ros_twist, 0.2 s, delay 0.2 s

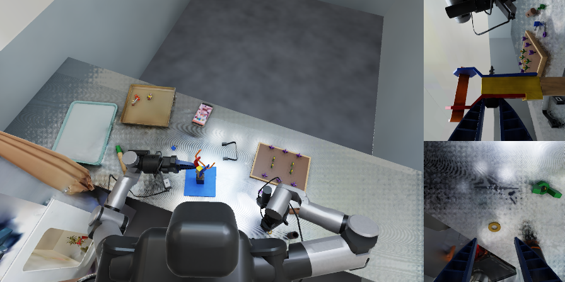R 135 -330 54, -22 -9 -97, 50 -87 -3, 48. L 381 28 196, -3 -100 1, -1 -1 -100, 18. Camera 30 -36 1193, 43 -1 -90, 1 -100 2

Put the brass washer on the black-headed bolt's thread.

right_twist: {linear: {x: -0.009, y: -0.004, z: -0.042}, angular: {x: -0.04, y: 0.03, z: -0.10}}
right_gripper: {position: 0.036}
left_twist: {linear: {x: 0.000, y: 0.000, z: 0.000}, angular: {x: 0.00, y: 0.00, z: 0.00}}
left_gripper: {position: 0.000}
